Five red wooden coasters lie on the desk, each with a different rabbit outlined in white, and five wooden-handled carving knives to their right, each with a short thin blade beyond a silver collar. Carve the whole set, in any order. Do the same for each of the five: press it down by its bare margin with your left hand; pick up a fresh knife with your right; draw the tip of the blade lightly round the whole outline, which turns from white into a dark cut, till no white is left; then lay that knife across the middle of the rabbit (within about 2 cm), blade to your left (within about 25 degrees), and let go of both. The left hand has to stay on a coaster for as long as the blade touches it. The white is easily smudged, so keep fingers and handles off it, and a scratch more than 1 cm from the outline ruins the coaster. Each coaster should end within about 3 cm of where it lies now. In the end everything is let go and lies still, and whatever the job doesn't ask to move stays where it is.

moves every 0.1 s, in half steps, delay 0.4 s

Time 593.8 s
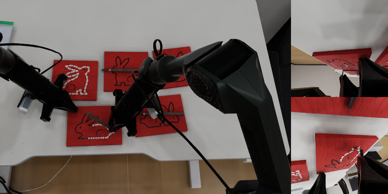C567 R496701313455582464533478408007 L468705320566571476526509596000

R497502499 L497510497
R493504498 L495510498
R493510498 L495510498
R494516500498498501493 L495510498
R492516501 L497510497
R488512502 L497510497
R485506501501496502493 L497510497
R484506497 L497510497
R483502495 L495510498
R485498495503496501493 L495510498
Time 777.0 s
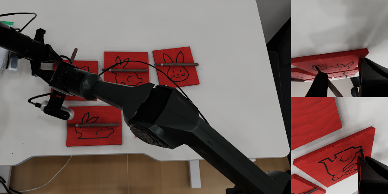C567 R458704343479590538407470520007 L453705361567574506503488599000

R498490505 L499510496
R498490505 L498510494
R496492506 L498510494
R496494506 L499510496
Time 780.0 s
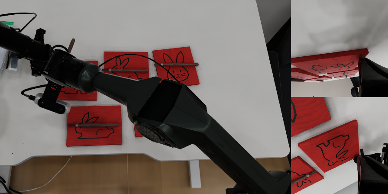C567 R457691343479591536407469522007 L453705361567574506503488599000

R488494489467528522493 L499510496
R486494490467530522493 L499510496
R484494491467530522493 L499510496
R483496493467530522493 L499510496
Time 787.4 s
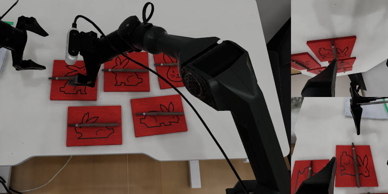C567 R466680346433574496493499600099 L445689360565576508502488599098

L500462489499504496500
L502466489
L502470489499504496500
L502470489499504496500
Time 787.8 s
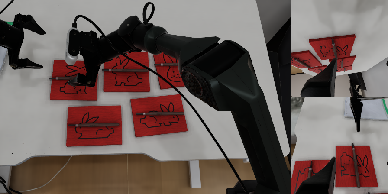C567 R466679346433574497493498600099 L444687359565576507502488599099

L502476493
L502486495
L501494497
hold
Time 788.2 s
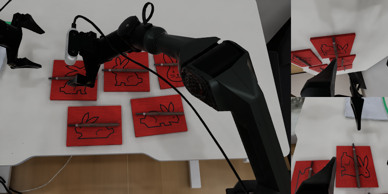C567 R466679345433574496493498600099 L443685359565575507503488599099

hold
hold
hold
hold
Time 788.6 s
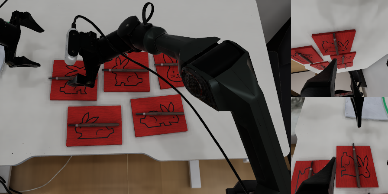C567 R466679345433574496493498600099 L444682358566575506504489599099

hold
hold
hold
hold
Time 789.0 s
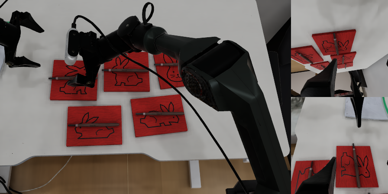C567 R466679345433574496493498600099 L444682358566575506504489599099

hold
hold
hold
hold
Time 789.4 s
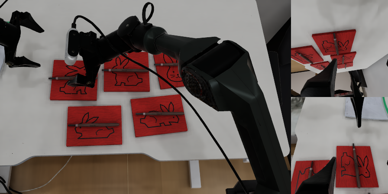C567 R466679345433574496493499600099 L444682358566575506504489599099

hold
hold
hold
hold
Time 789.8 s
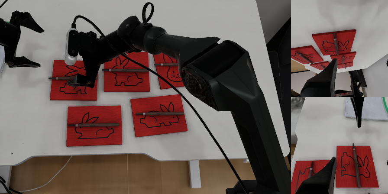C567 R466679345433574496493499600099 L444682358566575506504489599099

done
